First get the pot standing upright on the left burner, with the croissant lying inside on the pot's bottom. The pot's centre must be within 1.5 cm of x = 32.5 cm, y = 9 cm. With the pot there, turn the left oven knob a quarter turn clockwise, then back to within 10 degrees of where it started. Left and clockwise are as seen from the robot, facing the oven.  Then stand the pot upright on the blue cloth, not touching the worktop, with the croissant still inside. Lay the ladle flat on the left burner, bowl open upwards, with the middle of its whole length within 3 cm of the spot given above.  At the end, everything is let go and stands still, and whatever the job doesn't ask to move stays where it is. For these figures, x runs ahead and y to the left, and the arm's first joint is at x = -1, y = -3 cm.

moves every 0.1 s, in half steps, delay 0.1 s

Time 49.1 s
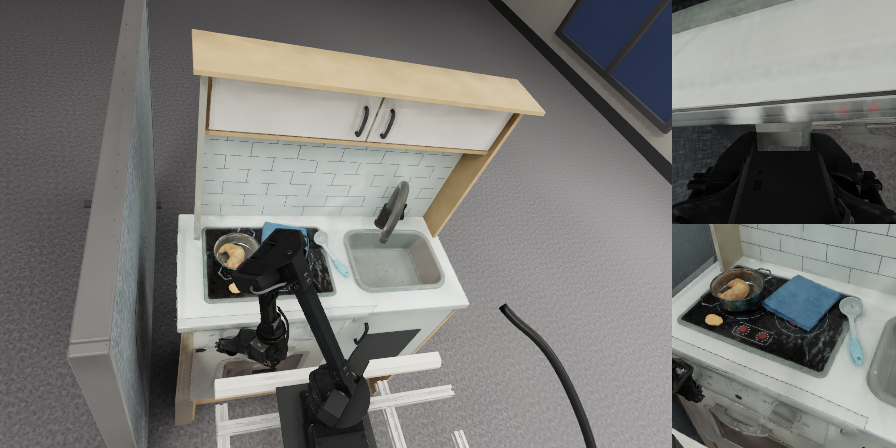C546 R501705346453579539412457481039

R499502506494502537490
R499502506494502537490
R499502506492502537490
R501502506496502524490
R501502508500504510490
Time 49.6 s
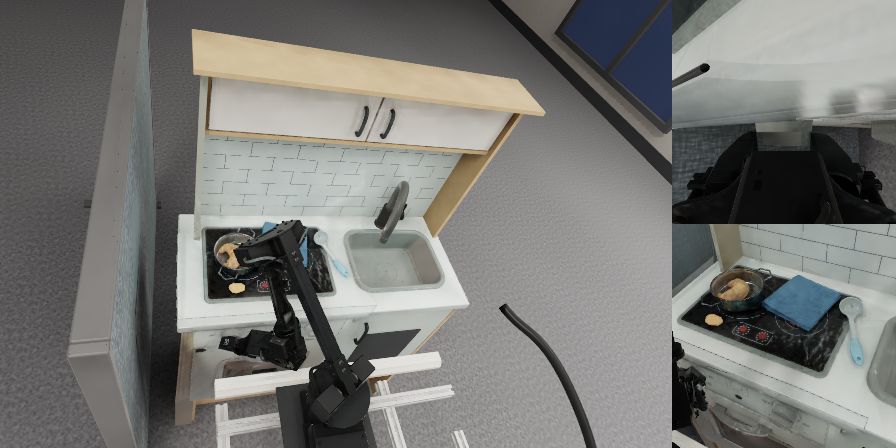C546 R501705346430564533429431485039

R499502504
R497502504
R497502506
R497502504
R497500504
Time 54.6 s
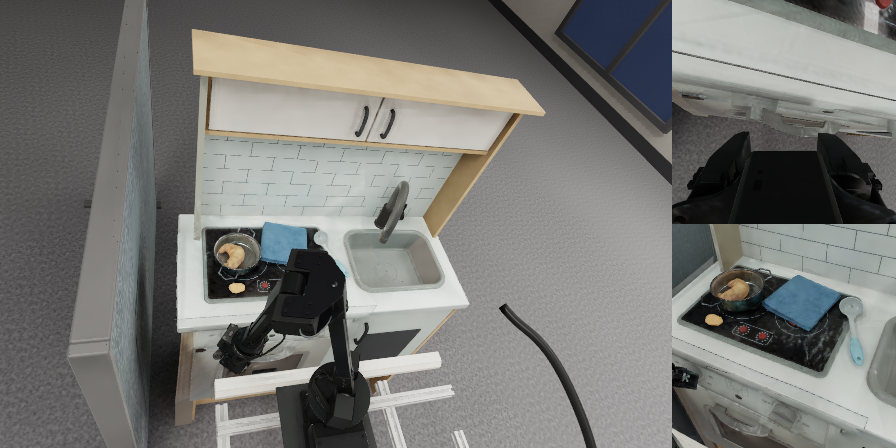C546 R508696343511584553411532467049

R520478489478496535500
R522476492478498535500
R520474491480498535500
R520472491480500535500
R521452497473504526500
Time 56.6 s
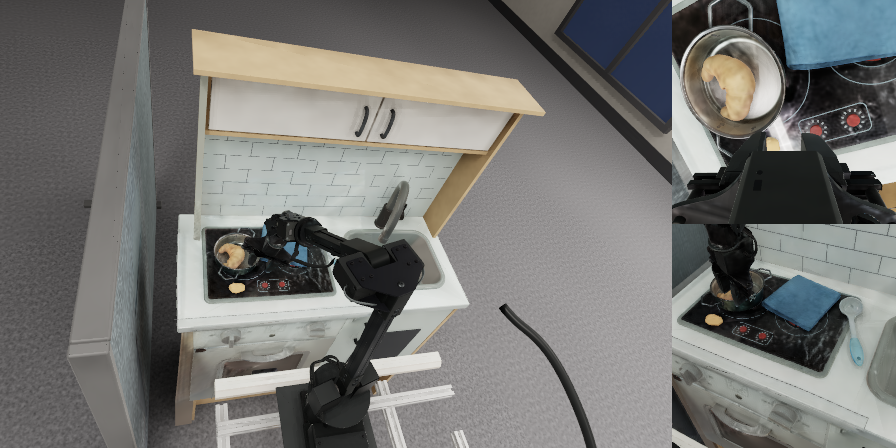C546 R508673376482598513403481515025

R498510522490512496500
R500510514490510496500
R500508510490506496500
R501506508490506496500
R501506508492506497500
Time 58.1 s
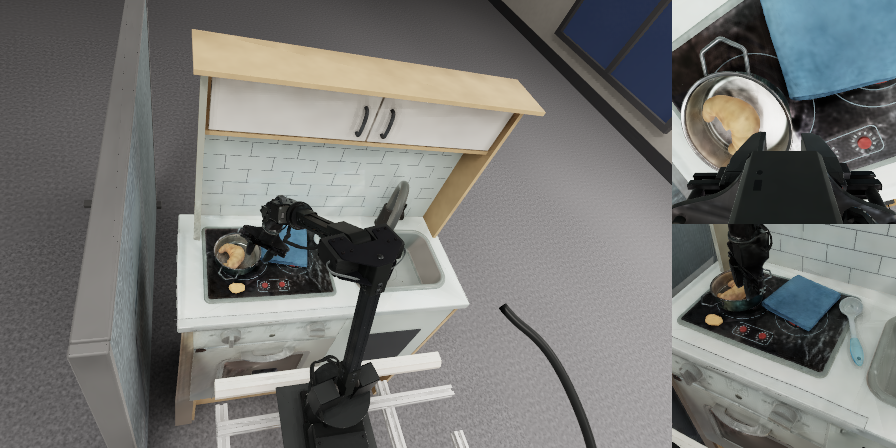C546 R507676384486599506405485528025

hold
R502524500
R500548500
R500550500
R499540504
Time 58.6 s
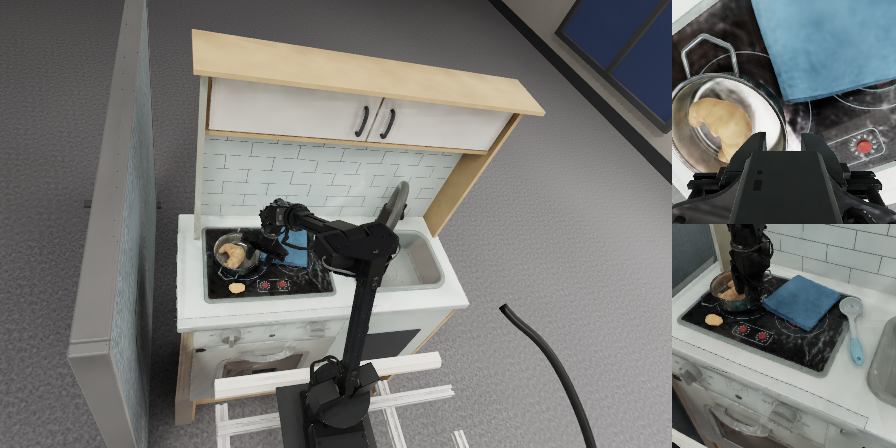C546 R507681384488599503405488528025

R498522502504500503475
R498512500504500503475
R498504502504500503489
R498504502
R500504502
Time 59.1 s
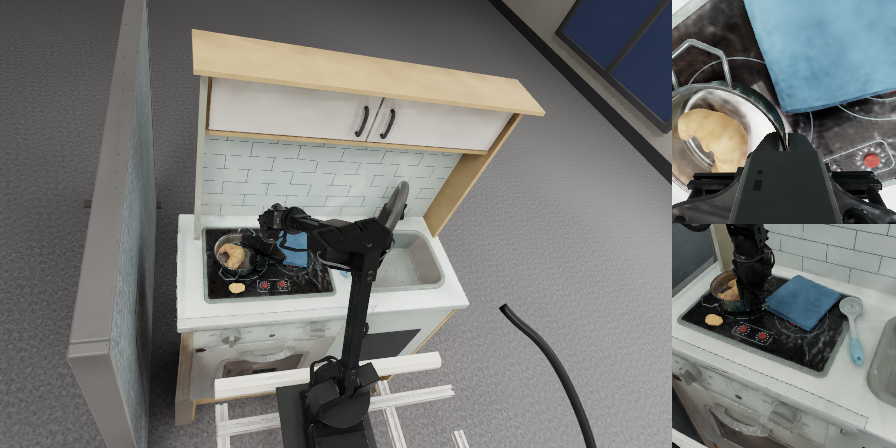C546 R507684384488599503405488529006

R500504502
R498488500
R500474500
R500450500
R500430500
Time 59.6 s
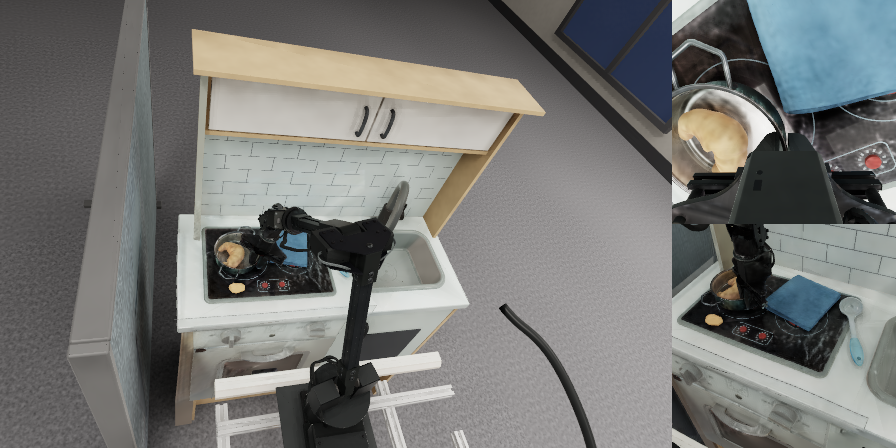C546 R507684384487599505405486529005

R502448498
R500476502
R500490502
R502492500
R502490500
R500492500
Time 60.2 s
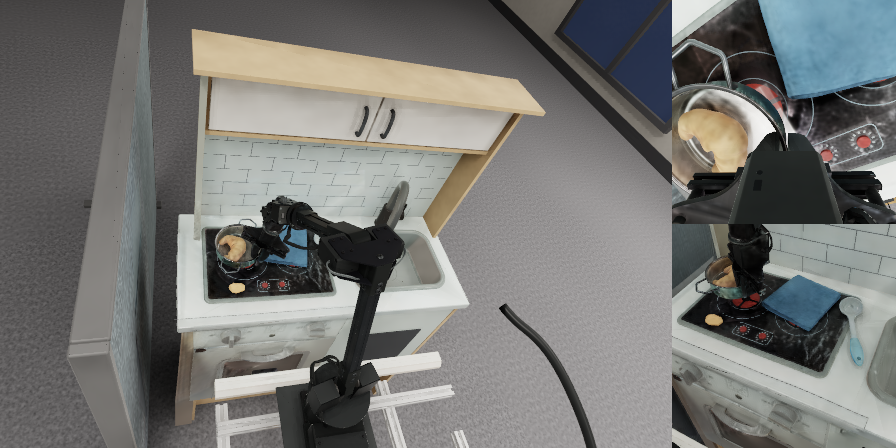C546 R507676383486599505405485528005

R500494500
R500494502
hold
hold
hold
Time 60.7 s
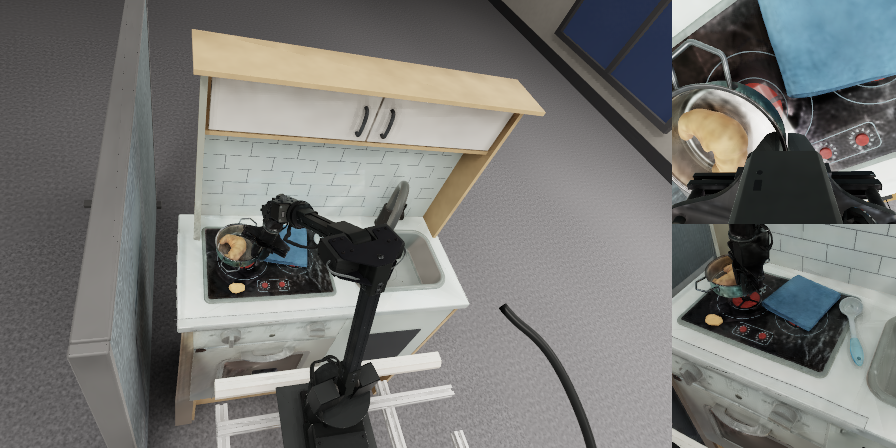C546 R507676384487599505405486528005

hold
R520496514500494498496
R542494527500488498496
R558496540502486500496
R564500543500488502496
R554502538498490500496
R551506535498490500496
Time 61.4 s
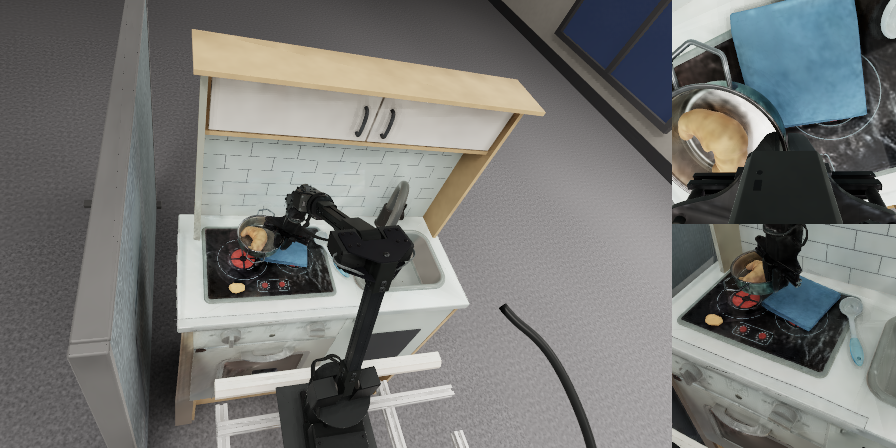C546 R519673392488599506403487518005

R554506538498486502496
R555508536498488502496
R533508522
R518522511498496502496
R514530511498490502496
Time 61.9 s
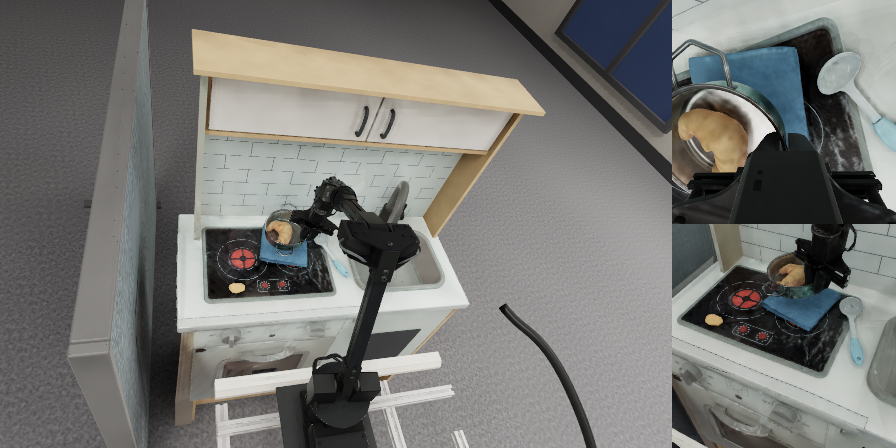C546 R531674400489599505401488510005

R516534511498492502496
R514528511500494502496
R510518512
R503518509
R499520506
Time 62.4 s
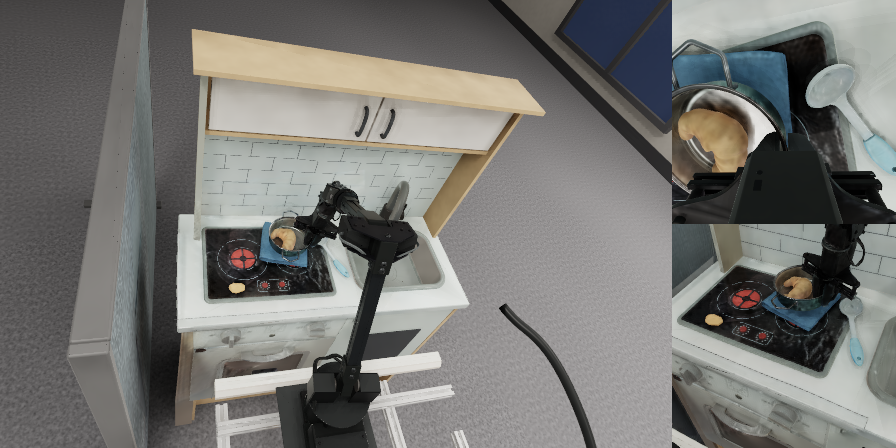C546 R534679400488599500401488505005

R497522504
R497522504502498500496
R497522506
R497520506
R499512506506498501519
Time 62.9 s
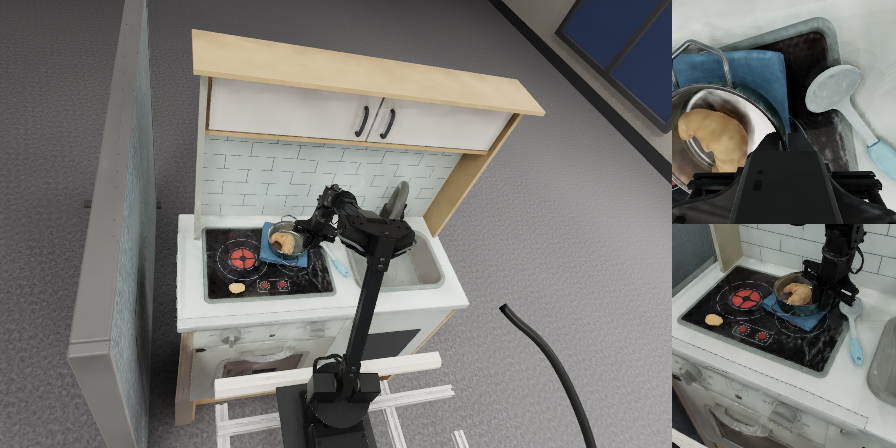C546 R534682400488599498401488504005

R499510504504498501519
R497508504504498501514
R497508504
R497508504
R497510504
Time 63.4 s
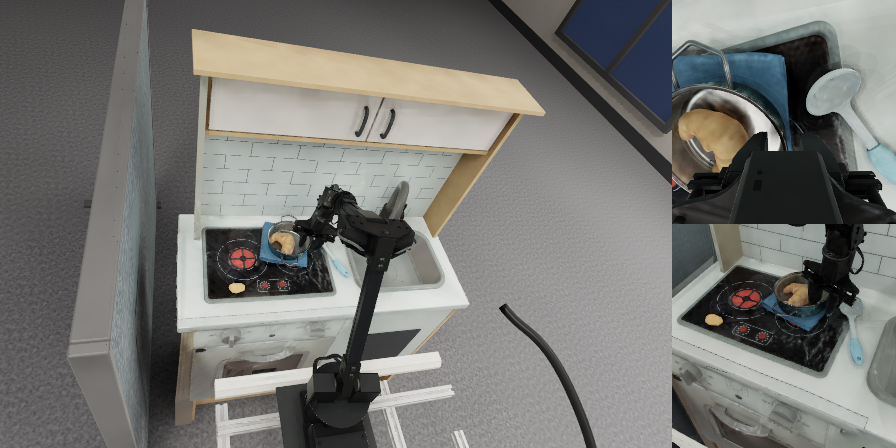C546 R534682401488599499401488504023

R497510504
R498508502
R500506500
R500502502
hold
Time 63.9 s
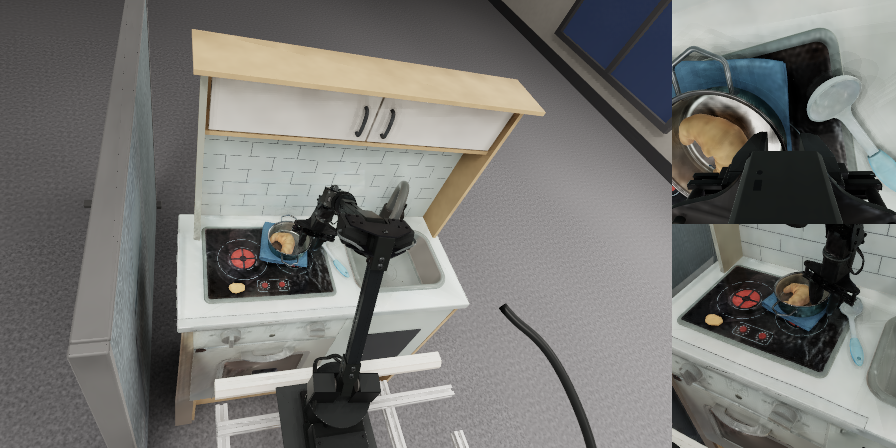C546 R534682401488599501401488503023

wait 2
R500456502
R499408504
R512424500501486496512
R528456501503470494512
R538492492497464491507
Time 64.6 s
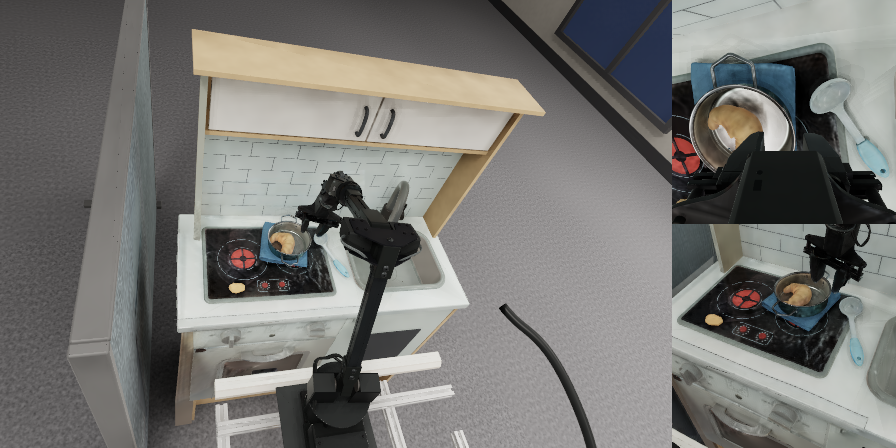C546 R533672403487599506401487499028

R542504491495466491500
R536512490495464493500
R532518489495464491500
R522514492495480493500
R519512493497484495500
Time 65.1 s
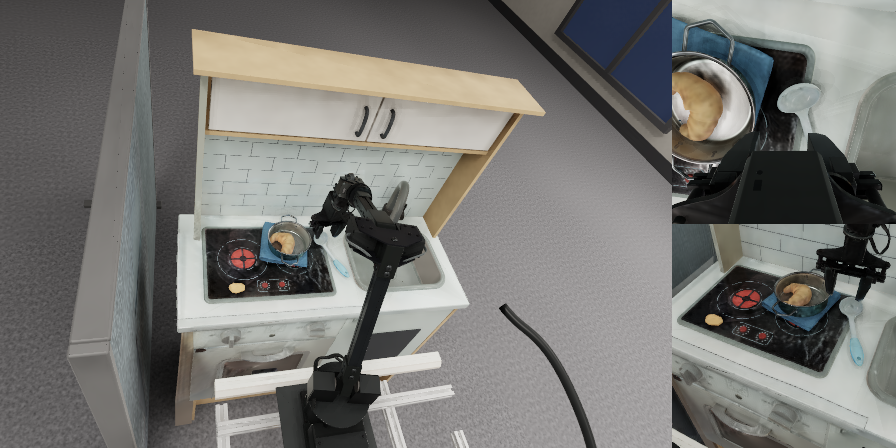C546 R542673403494600504407496464035

R519514493497478495500
R522516492497478495500
R515512492497488495500
R513508496499492496500
R513510496499488496500
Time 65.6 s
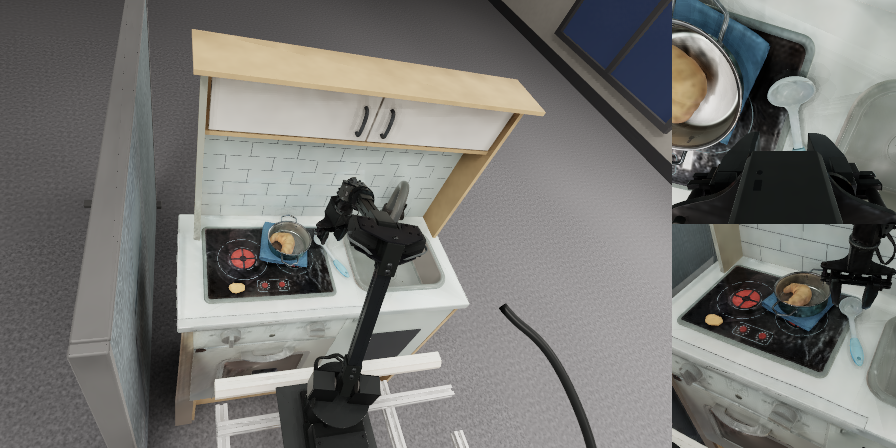C546 R545675403496600502413498451035

R515512496499484496500
R517514497499484496500
R515512496499488496500
R511508496499494496500
R507504495
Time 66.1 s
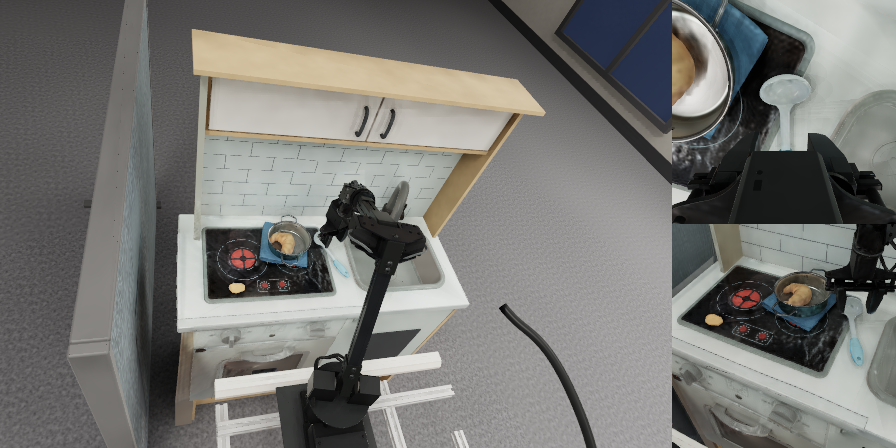C546 R547678403499600502419500441035

R505504495
R505502495
R505502495
hold
hold
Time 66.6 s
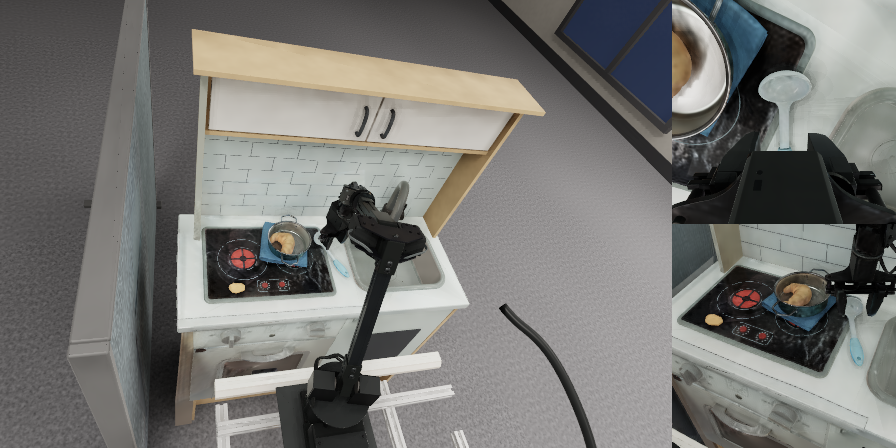C546 R548678402500600501420501440035

hold
R502506500
R502512500
R502514498
R502516498
R500516498
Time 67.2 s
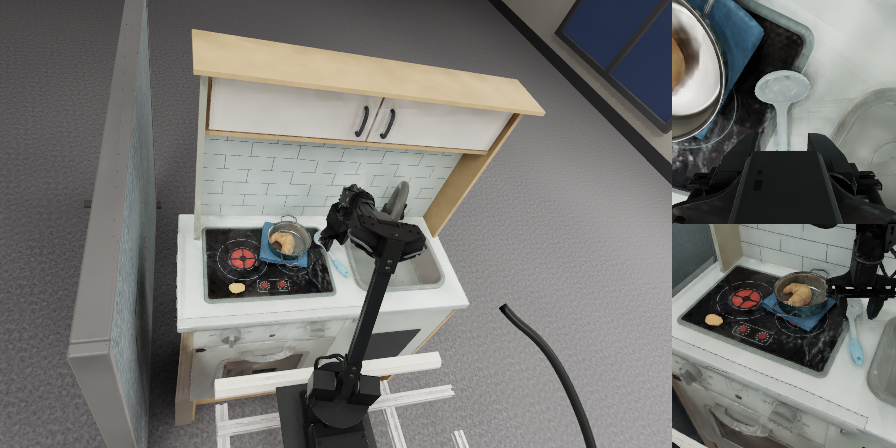C546 R548680402500600502420501440035

R500516498
R500516498
R500516500
R500516498
R498518498
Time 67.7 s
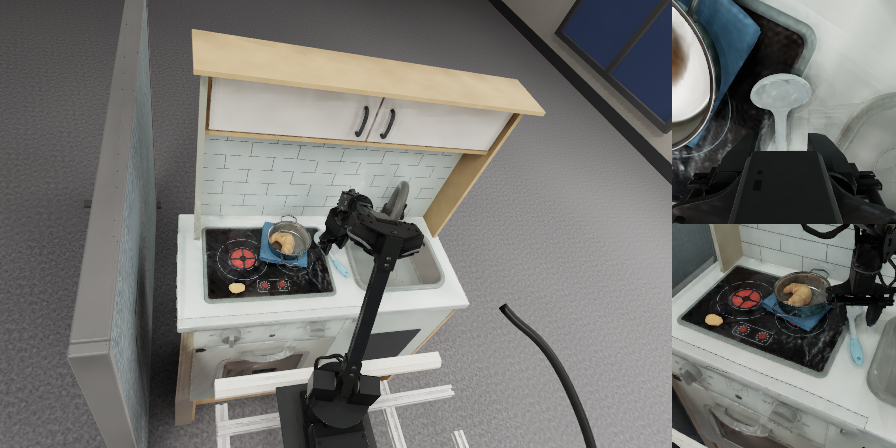C546 R548683402500600502420501440035

R498518500
R500510500
R500508498
R500508500
R498510500
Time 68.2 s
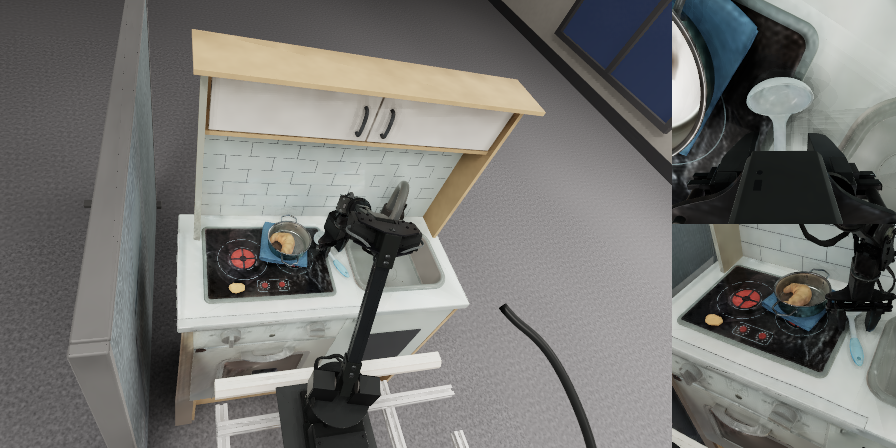C546 R549686402501600502420502440035

R498510500
R498508500
R500500500
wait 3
R498502500500500502495
R498500500500500502495
R500500500500502500467
R500500500500502500469
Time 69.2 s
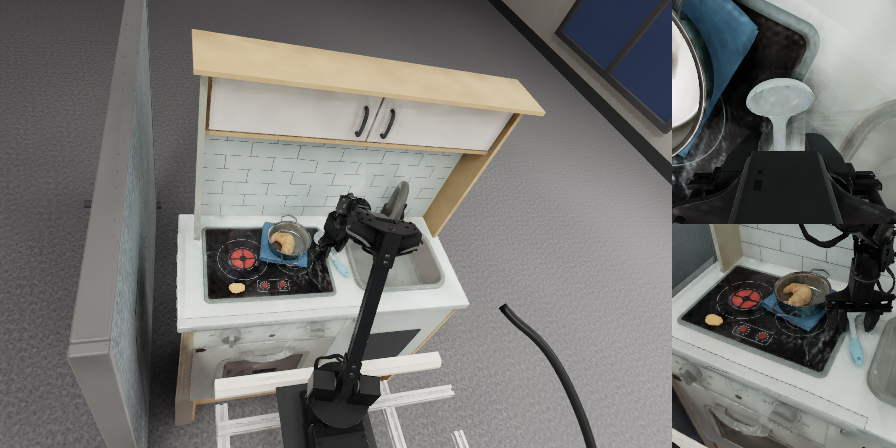C546 R548687402501600502421502439024

R500500500500502502484
R500500500500500500487
R500500498500500500487
R500500500500500500487
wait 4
R500488500
R500476500
R500458500
R500444500
R498432498
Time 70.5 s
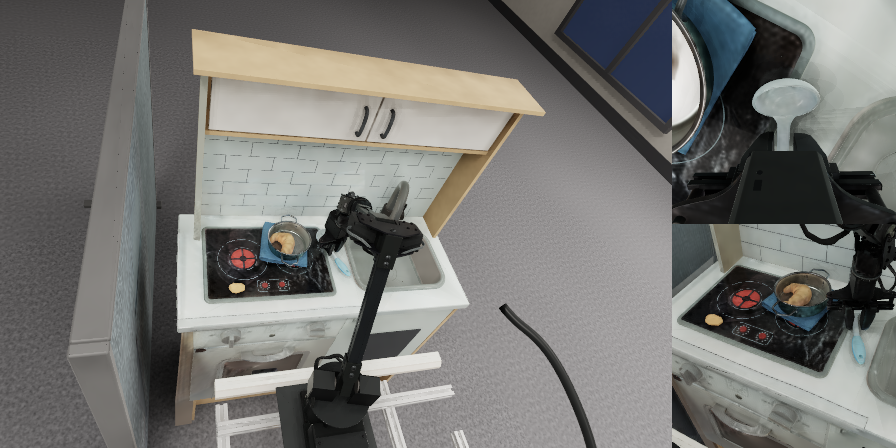C546 R549684403500600503420502440014

R498430498
R498452502
R498476500
R499488496
R499490496
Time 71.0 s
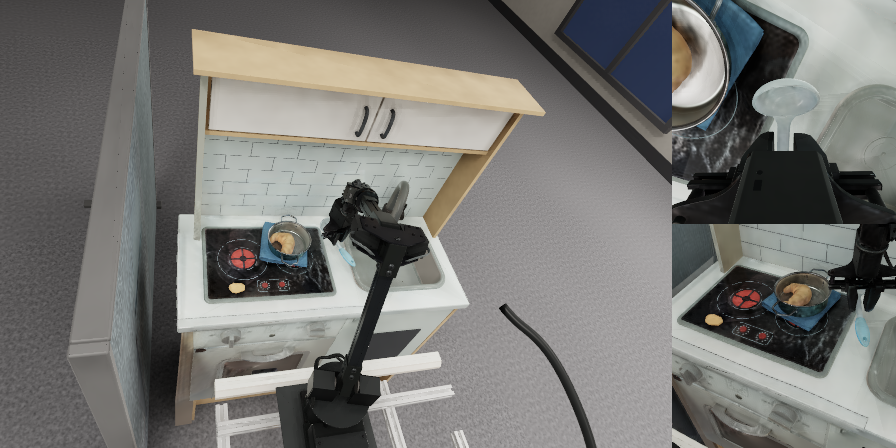C546 R549675403500600504421502439014

R499490496
R499490494
R498490498
R500492500
hold
hold
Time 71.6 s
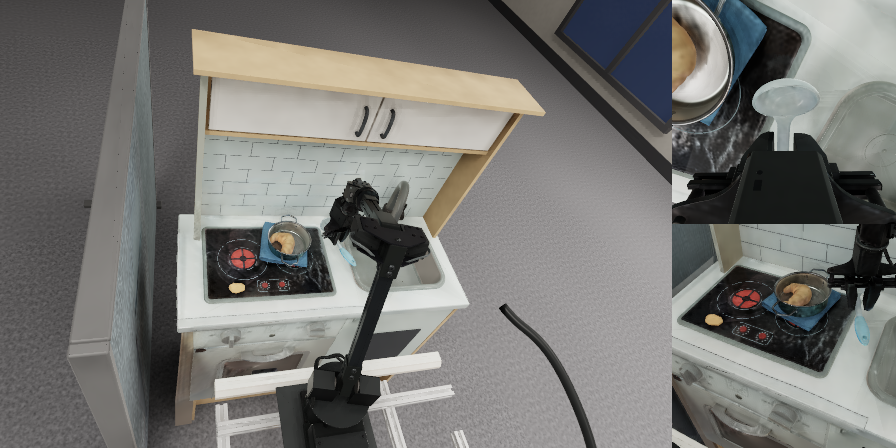C546 R548674402500600502421501439014

hold
R473498493
R443494486
R430496482
R418496480
R419504474
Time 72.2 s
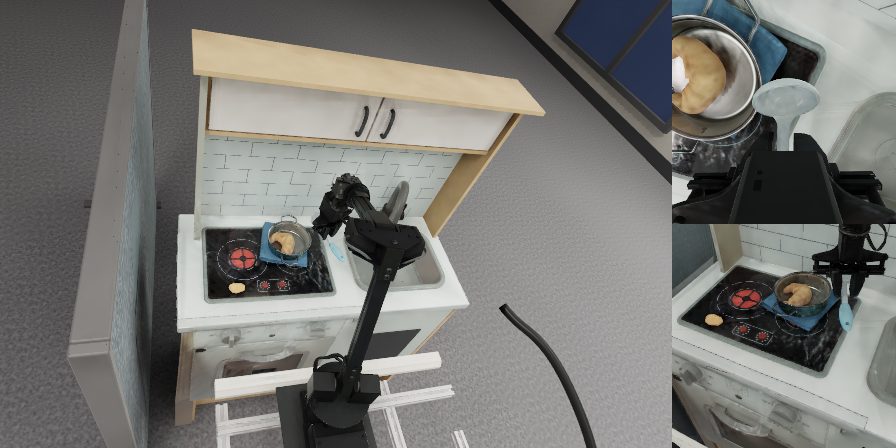C546 R542672402500600505419502442014

R423504477
R425504477
R423506475
R448506481
R448504483
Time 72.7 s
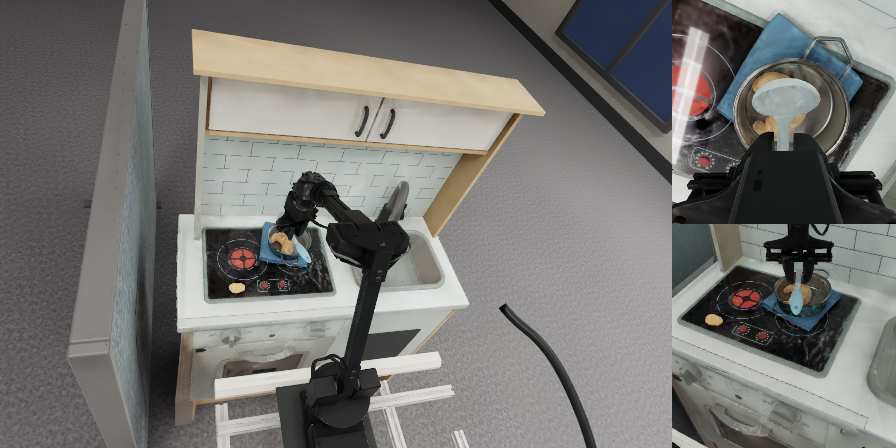C546 R523672397499600503419501442014

R436506481
R428506480
R446506481
R448510483
R436512481
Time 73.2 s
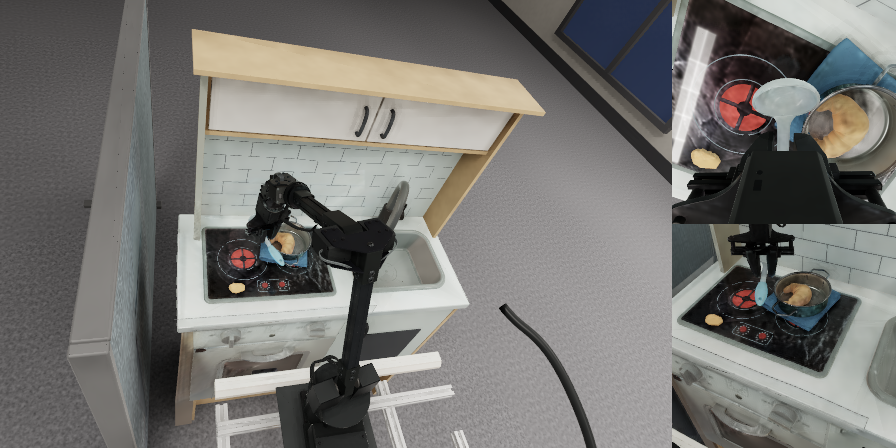C546 R508672392498600503420500440014

R428514480
R448512483
R472532487
R487546494
R490550496
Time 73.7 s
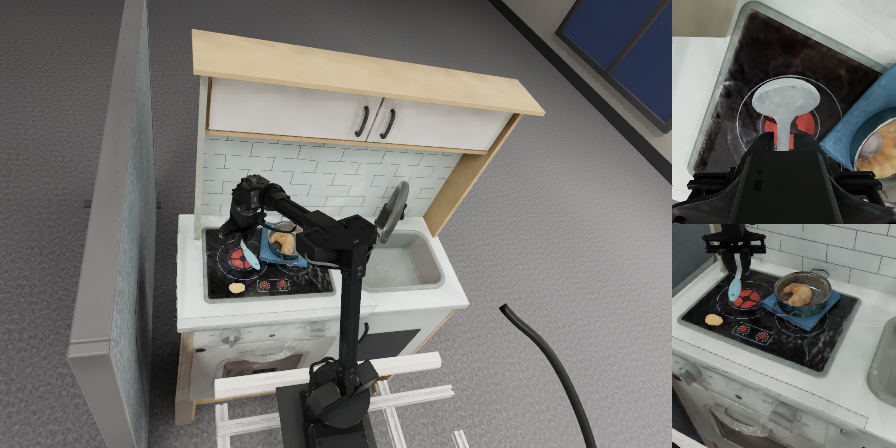C546 R497675389499600501421500439014

R490544498
R489532502
R492528501
R494526501
R494526499
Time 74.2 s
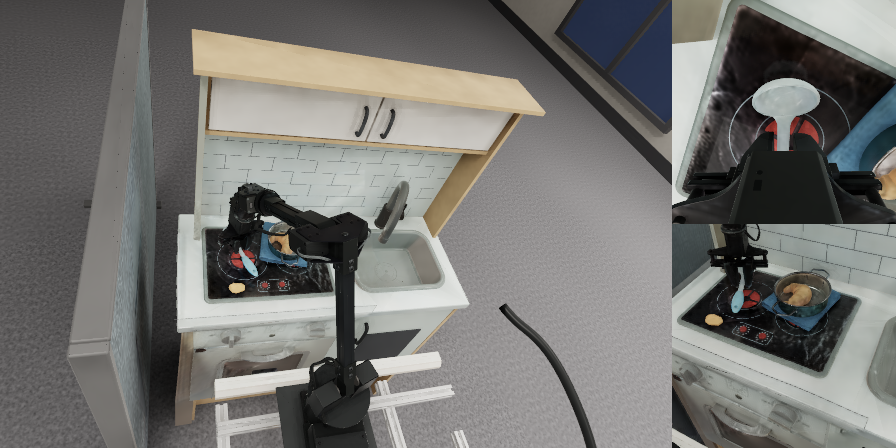C546 R497681390500600500420500440014

R494528497
R494526499
R496526499
R496518497504500503516
R496512497502500502516
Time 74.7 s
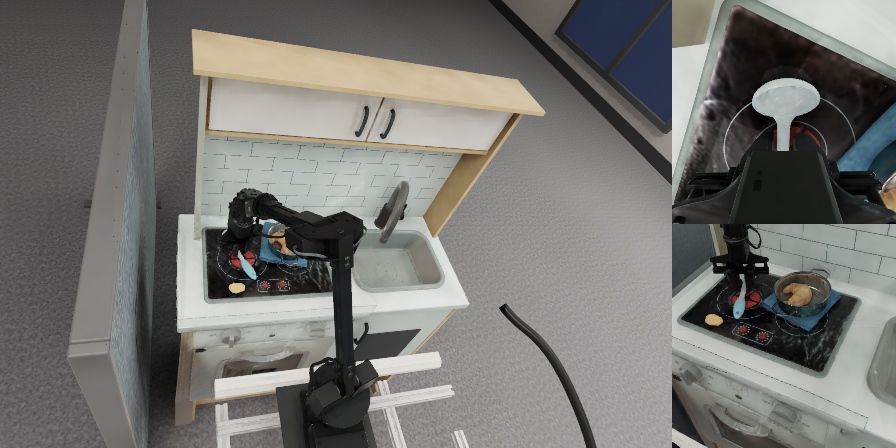C546 R497685390500600500420500440014

R494508499502500502513
R494508499
R494508499
R494508499
R496506499
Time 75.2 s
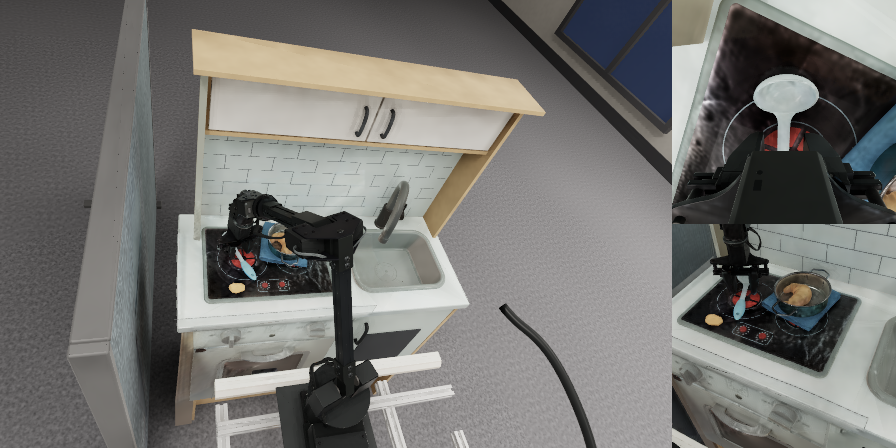C546 R496685390499600501420500440029

R498506498
hold
hold
hold
hold
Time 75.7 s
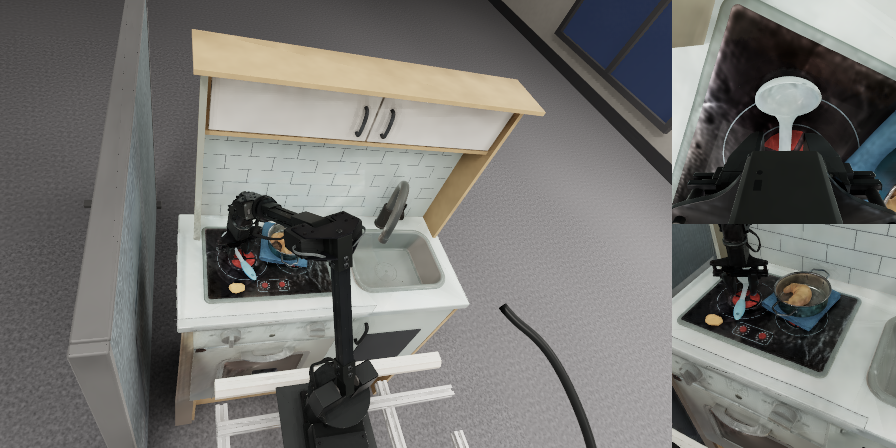C546 R496686390499600501420500440029

R500464498500500500521
R501428494500500500521
R504412478502500500512
R509410459
R510446467
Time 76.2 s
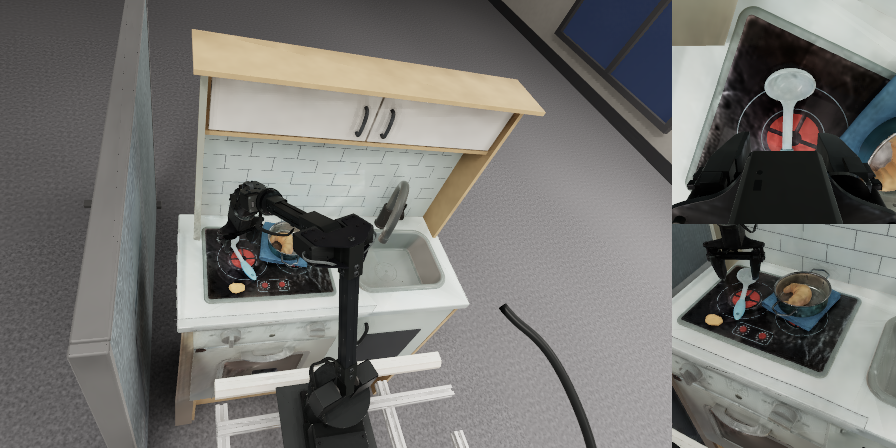C546 R496675388496600505419500441049

R507478483
R508496491494500497500
R508498491494500497500
R507498493494500497500
R507496493495500495500
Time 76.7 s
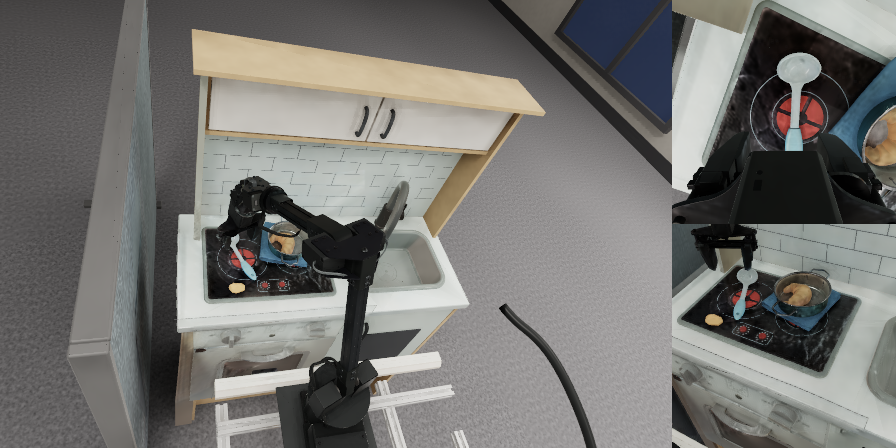C546 R496670386495600506420500440049

R505498495
R504498499
hold
hold
hold
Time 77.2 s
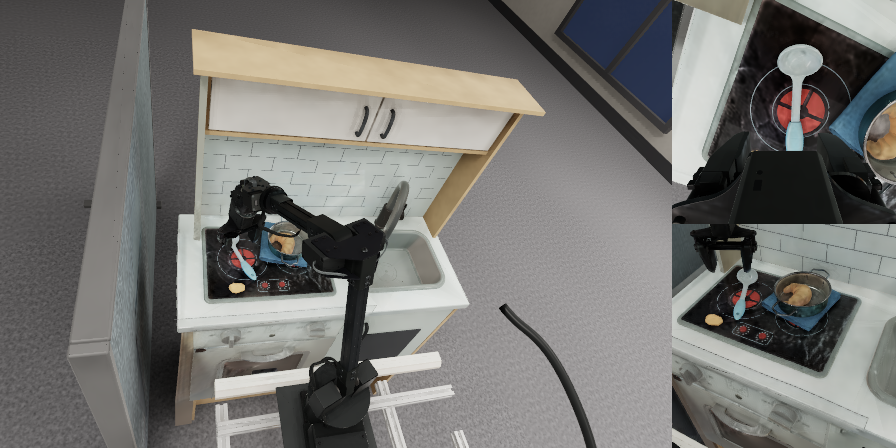C546 R496670385497600503420500440049

hold
hold
hold
hold
hold
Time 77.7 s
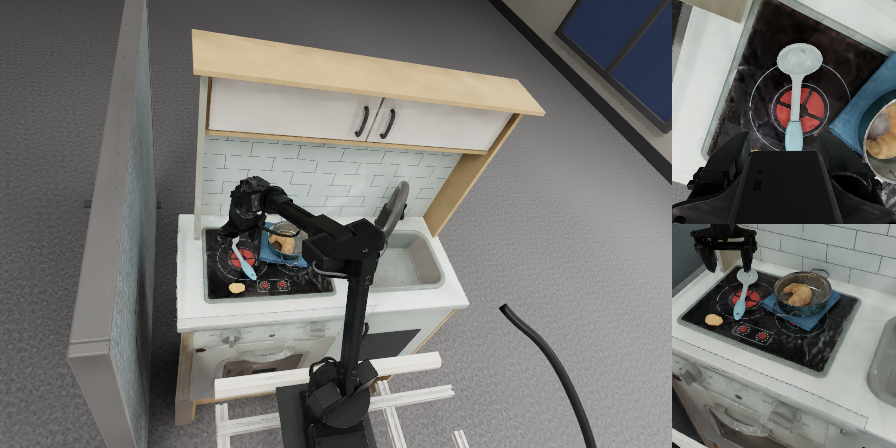C546 R497670385497600503420500440049

hold
hold
hold
hold
hold
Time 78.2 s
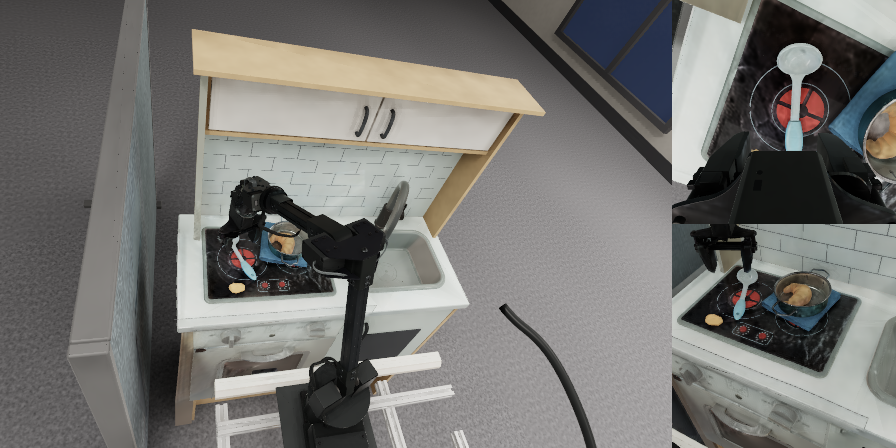C546 R497670385497600503420500440049

done
